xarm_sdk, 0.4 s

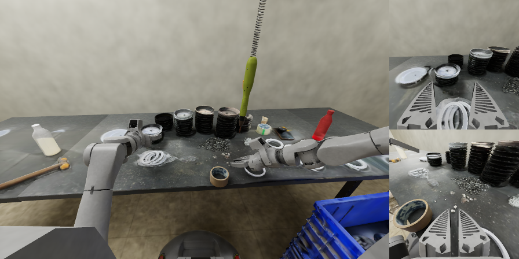R 333 -184 38, 55 53 -65, 69 -73 0, 23. L 436 278 144, 91 0 -42, 0 -100 -1, 119. Base. Camera -232 24 567, 87 0 -50, 0 -100 -1
right.set_servo_cartesian([333.0, -184.2, 38.2, -179.9, -49.8, 43.4])
right.set_gripper_position(165)
left.set_servo_cartesian([435.7, 278.2, 144.3, -178.7, -65.1, -1.1])
left.set_gripper_position(839)
base.move(0.0, 0.0, 0.0)

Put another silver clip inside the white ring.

right.set_servo_cartesian([333.8, -177.9, 31.3, -180.1, -49.8, 44.4])
right.set_gripper_position(169)
left.set_servo_cartesian([435.9, 278.3, 144.3, -178.6, -65.1, -1.2])
left.set_gripper_position(840)
base.move(-0.1, 0.0, 0.0)
